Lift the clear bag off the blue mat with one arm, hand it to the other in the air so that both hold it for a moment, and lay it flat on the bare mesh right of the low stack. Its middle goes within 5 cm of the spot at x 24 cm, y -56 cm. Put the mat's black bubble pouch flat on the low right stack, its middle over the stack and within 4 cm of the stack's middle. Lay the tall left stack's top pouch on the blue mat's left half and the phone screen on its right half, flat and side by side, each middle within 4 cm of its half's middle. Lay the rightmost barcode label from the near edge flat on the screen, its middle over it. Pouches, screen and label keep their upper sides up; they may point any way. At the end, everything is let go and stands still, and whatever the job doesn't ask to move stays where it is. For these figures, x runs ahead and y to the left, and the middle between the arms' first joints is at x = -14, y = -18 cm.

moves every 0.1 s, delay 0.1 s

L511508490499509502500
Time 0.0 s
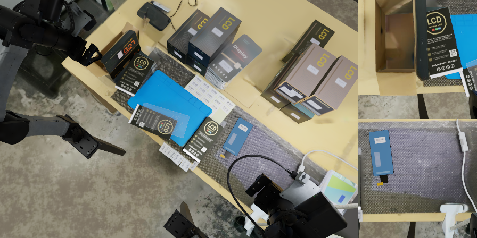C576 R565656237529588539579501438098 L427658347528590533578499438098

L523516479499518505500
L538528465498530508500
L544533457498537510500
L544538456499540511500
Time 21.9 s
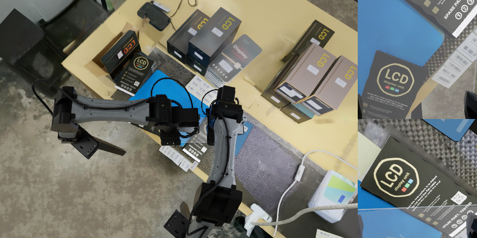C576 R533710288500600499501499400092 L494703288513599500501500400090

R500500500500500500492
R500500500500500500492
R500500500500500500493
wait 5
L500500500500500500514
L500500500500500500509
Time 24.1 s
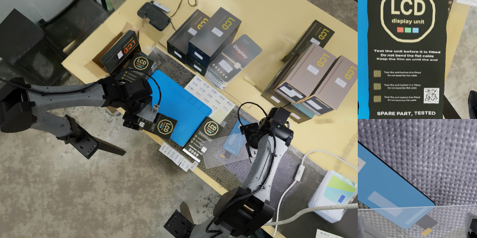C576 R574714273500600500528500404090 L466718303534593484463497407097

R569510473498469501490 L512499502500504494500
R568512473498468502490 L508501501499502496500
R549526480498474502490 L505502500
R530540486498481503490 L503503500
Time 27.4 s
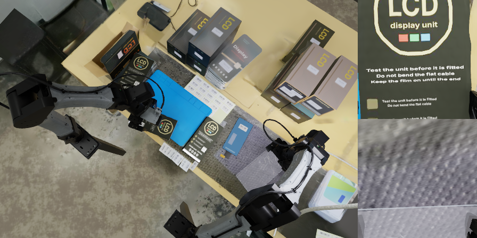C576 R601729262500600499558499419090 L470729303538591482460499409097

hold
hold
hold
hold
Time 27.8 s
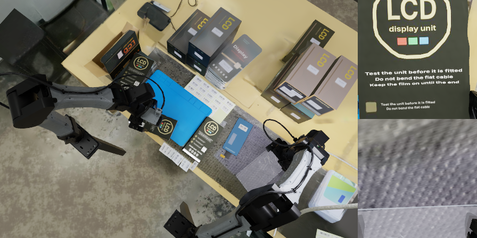C576 R601729262500600499558499419090 L470729303538591482460499408097

R500499500500500500514 L500500500500500500495
R500499500500500500510 L500500500500500500495
R500487500500500500508 L500500500500500500490
R500474500 L500500500500500500490
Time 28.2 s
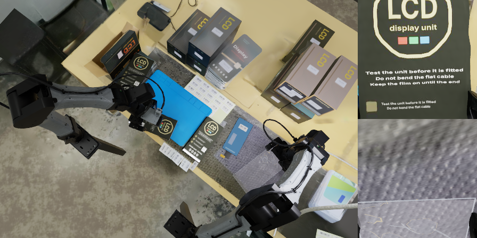C576 R601729262499600498558499419098 L470729303538591482460499408090

R492461502 L500500500500500500490
R482456503 L500500500500500500490
R472463502 L500484500500498500490
R469464505 L500468500500497500490
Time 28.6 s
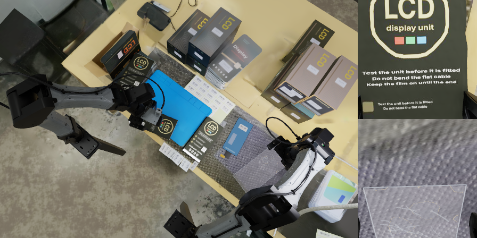C576 R598723263497600497559499419098 L470729303538591482460499408085

R479466504 L514459495500487500495
R488473501502501498500 L531453491501478498495
R495481498502502498500 L549464484501467498495
R496486498 L555479483500458499505
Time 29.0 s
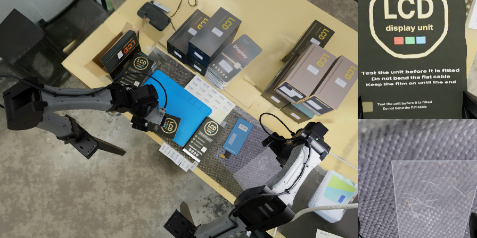C576 R593718265498600497560499420098 L478719299540591488472500404085

R497486498 L559491485499452500500
R498485498502502498500 L561497488499448500500
R500485499502501498500 L564494491501446498500
R500488500 L565490491502446497500
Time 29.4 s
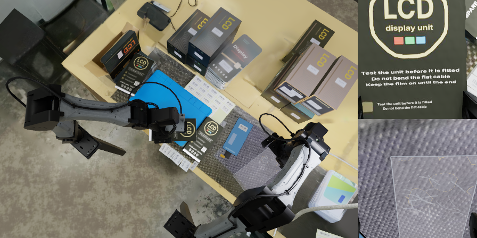C576 R593716264499600498559499419098 L497719289538592504512499401085

R499494500 L561490492502446497500
L556492492502446499500
L545500495502449500500
L535506497503452502500
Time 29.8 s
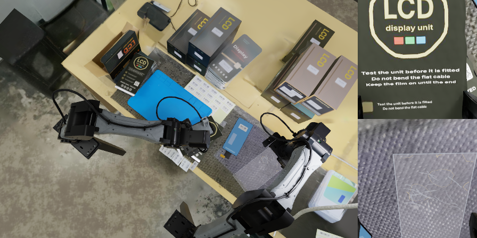C576 R593714264499600498559499419098 L522718281536591520556496417085

L511514504503465504500
L495519509504476505500
L483518513504485506500
L489514512505490503500
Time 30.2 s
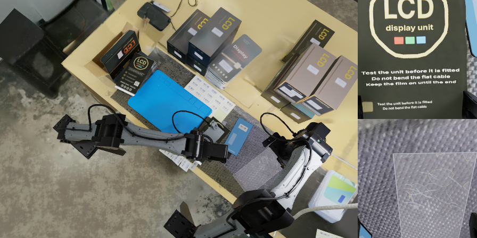C576 R593714264499600498559499419098 L526724279527592528576497436085

L494510511504493502500
L495508510504496502500
L497505509504497501500
L497503509504498501500
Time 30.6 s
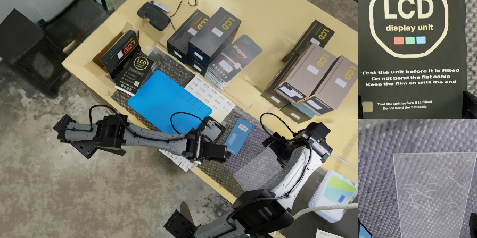C576 R593714264499600498559499419098 L526726280526592530579498439085

L497502508504498501500
L497502508504498502500
L497502507503499502500
L497502505503499502500
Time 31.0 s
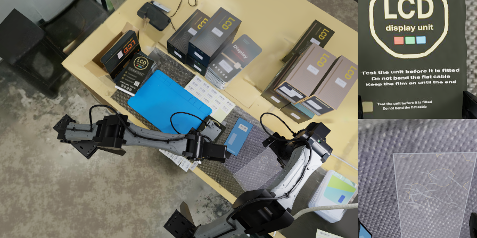C576 R593714264499600498559499419098 L525726281525591532580499440085

L498500503
hold
hold
hold
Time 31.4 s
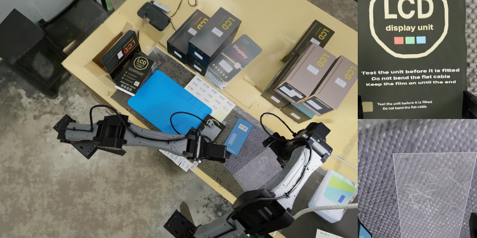C576 R593714264499600498559499419098 L525726282525591534580500440085

hold
hold
R500501500500500500495 L500500499499501500514
R500501500500500500495 L500501499499501500514
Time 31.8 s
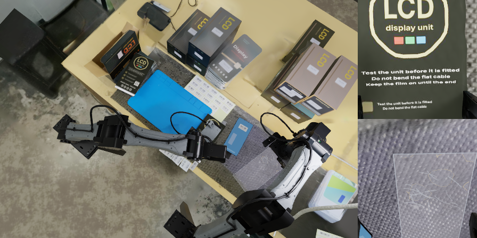C576 R593714264499600499559499419096 L525726282524591534580501440088

R500501500500500500490 L501492499499501500509
R500501500500500500492 L501483498
R500501500500500500495 L502474498
L502468498
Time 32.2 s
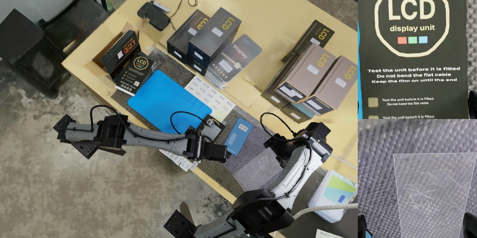C576 R593714264499600499559499419086 L525723282524591534580501440097

L483470510501499498500
L465474521504498499500
L444475535506497497500
L447460544508496489500
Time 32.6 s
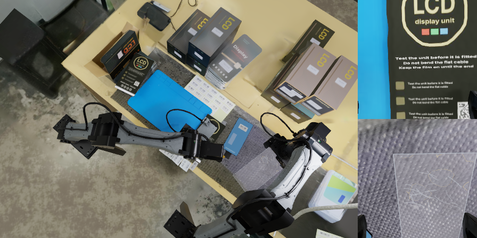C576 R593714264499600499559499419086 L513722285516592537580510441097

L451452550509495483500
L454453551509495481500
R487501506501495499500 L453460550510496482500
R474500511503490498500 L450466549510497484500
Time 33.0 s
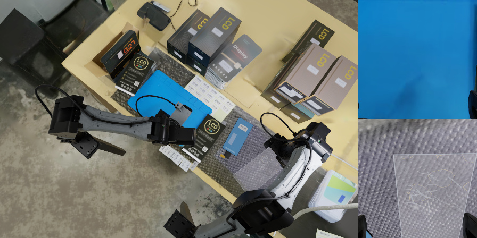C576 R593715264499600499559499419086 L491711301521587545584507446097

R461498517504485496500 L449468549511497485500
R456487526508481493500 L448468549511497486500
R457481531511479491500 L446472549511497487500
R460483530511480491500 L444477549511498488500
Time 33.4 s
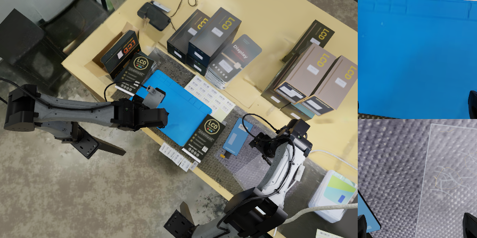C576 R577717268500600499572500430086 L470705316526581553587504452097

R461490528510482492500 L445487547510499490500
R460496527508483493500 L448493544509501492500
R466500523507487495500 L462496534507503493500
R473502521506491495500 L474497525505505493500
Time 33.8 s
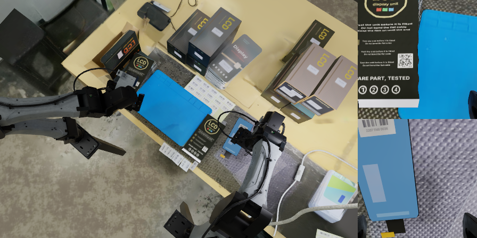C576 R562717275503600505583500445086 L448704331524575562591505459097

R487498514506495496500 L494495512503507493500
R497494509505498496500 L505494505502507493500
R502490505505500497500 L511493500502507493500
R503489504504500497500 L510493500502505493500
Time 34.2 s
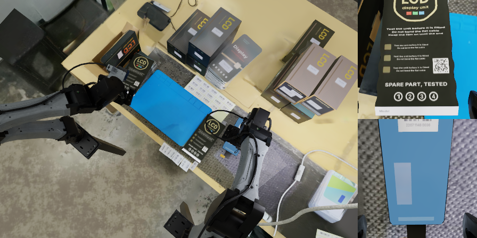C576 R558720278504600507586500449086 L445705335527574562590505456097

R502489502503500498500 L507494500501503493500
R502490501503500498500 L507494500501503493500
R501491501502500498500 L505494500501502494500
R501494500 L504495501501501496500
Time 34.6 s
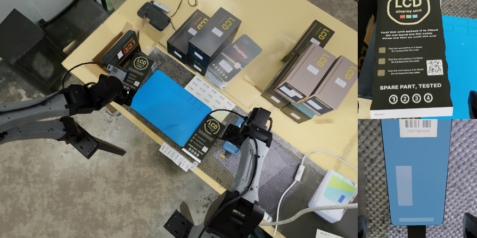C576 R559717279506599510586500449086 L446704334531572562588501453097

L503497501
R501502499
R500502499
R501502499
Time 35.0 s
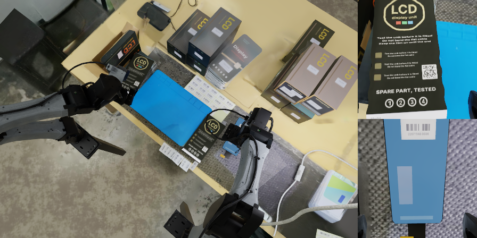C576 R559717279506599511586500449086 L447703335533571562588500453097

R501502499
R500502499
hold
hold
R500502500
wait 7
R500511499 L495508500500499500500
R500520499500501501500 L491516501500497500500
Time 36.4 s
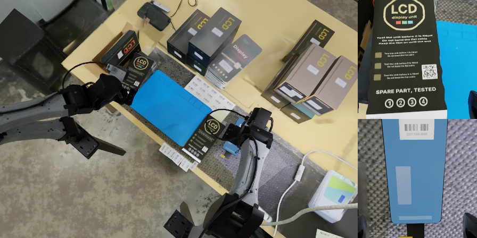C576 R559717279507599511586500449086 L447703335533571562588500453097

R500529499 L491523501
R500533501 L494522502
R501530503 L500515503502499497500
R501525504 L504512503502499497500
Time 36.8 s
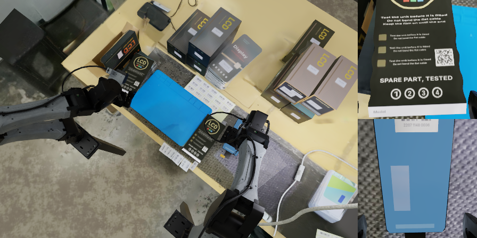C576 R558725277506599509586500449086 L443712334529574561589502455097

R502520505 L505505503502500497500
R501517505 L504502502502500497500
R501513504 L503499502502500497500
R500510502 L502499502
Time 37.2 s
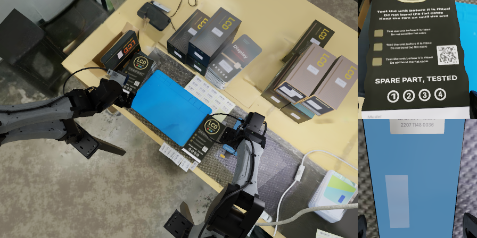C576 R559729278506599510586500449086 L444713335530573562589501455097

R499507501 L502499501
R499506500
R498506500
R499505500
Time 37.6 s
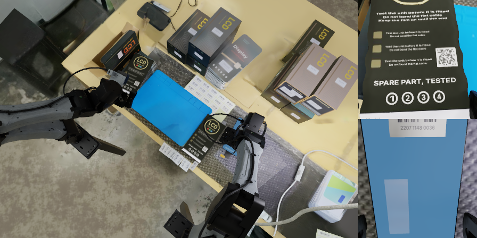C576 R559730279507599511586500449086 L444713335531572562589500455097

R498505500
R499504499
R499503499
R499503499
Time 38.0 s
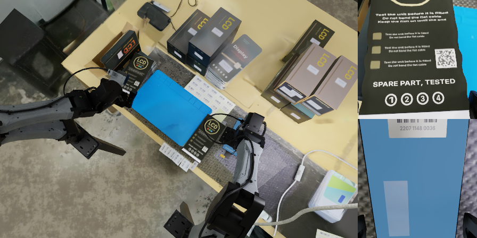C576 R559730279507599511586500448086 L444713335532571563589500455097

R499503499
R499503499
R499503499
R499502499
R499503499499500500495
R500503499499500500495
R500502499499500500490
R500502498499500500490
R499502498499500500490
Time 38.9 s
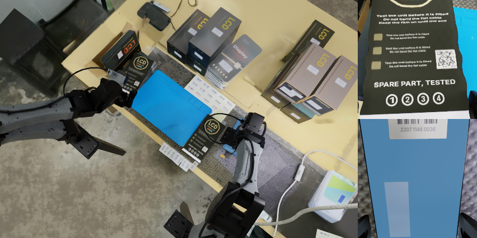C576 R559730279507599511586500448074 L444713335532571563589500455097

R499503498499500500490
R499491498499500500490
R499479498499500500495
R500465498499500500495
